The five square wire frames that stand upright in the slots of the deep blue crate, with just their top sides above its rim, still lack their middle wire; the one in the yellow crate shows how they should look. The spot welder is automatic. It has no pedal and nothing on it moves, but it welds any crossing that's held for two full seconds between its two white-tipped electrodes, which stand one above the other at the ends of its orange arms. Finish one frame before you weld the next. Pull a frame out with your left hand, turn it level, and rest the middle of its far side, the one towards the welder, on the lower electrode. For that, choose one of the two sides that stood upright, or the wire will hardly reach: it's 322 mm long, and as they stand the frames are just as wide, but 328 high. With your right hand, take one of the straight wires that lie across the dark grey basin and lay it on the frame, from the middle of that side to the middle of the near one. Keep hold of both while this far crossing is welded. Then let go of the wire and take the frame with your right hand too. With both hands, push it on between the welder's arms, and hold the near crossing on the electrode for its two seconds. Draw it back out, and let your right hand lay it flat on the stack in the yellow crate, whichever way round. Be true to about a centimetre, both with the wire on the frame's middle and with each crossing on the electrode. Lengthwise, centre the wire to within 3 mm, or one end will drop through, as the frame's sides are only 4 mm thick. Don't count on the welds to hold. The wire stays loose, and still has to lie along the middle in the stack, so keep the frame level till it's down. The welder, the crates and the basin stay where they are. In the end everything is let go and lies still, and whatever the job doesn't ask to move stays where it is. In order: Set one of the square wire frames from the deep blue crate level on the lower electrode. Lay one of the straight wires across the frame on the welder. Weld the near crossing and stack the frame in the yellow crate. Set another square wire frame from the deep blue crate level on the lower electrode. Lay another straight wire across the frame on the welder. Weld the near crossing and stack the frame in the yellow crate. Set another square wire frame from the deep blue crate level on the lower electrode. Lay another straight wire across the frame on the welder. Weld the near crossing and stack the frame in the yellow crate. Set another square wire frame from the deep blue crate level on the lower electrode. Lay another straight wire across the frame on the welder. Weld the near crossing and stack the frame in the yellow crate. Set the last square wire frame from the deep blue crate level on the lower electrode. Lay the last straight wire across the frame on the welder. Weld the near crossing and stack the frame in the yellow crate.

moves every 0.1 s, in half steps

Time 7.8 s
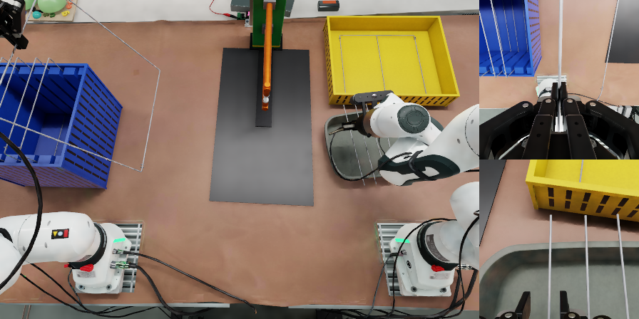C571 R589734369496591541599500511030e612589280 L393606349504600497600496498006e379586246

L668600420503504434493
L662612424503502434493
L654626431503502436493
L645634437503500438493
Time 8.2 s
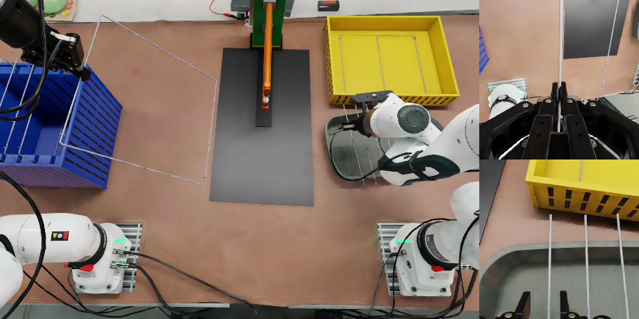C571 R589734369496591541599500511030e612589280 L416623342532595495595468498006e378590233

L633644445503500442493
L625648451505500446493
L615652461507502450493
L609652466509502452493
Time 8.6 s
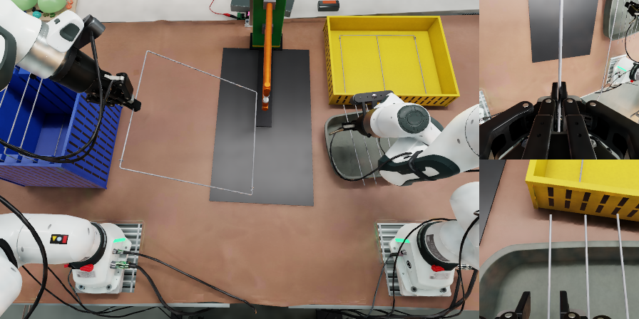C571 R589734369496591541599500511030e612589280 L434647338553585494585447500006e376594225

L603652472509502454493
L599650476509502456493
L597646478507502456493
L598644484505502456493
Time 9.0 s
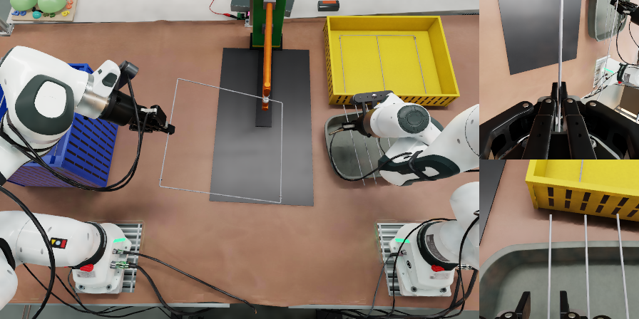C571 R589734369496591541599500511030e612589280 L448673335568573496573432499006e374594226

L600646492503502458493
L602652500501502460493
L600648504501502462493
L596642510499502466493
